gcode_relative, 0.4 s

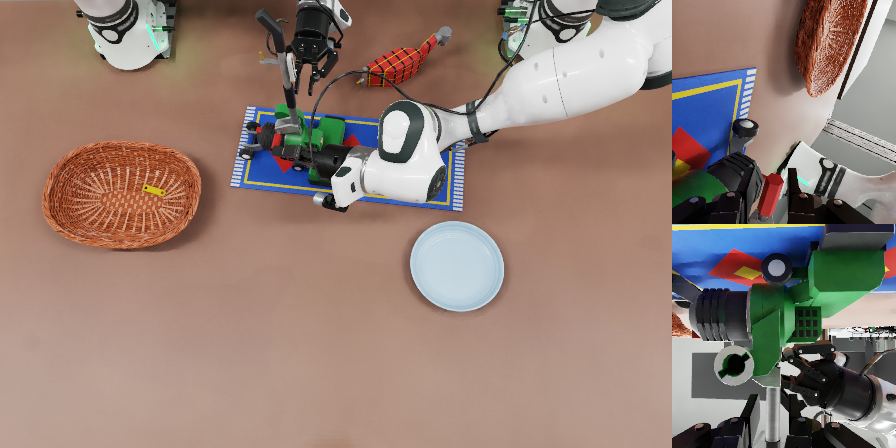R 211 -68 142, 98 -11 -19, 11 99 -1, 27. L 355 -111 113, -36 -86 -37, 18 -46 87, 28. Camera 844 27 1039, -33 -2 -94, -2 100 -2

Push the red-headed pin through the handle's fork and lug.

T1 G91 G1 X-0.9 Y-2.6 Z-4.5 A0.4 B1.8 C0.1 S26.3
T2 G91 G1 X0.3 Y-0.4 Z0.0 A4.8 B10.4 C4.9 S28.1
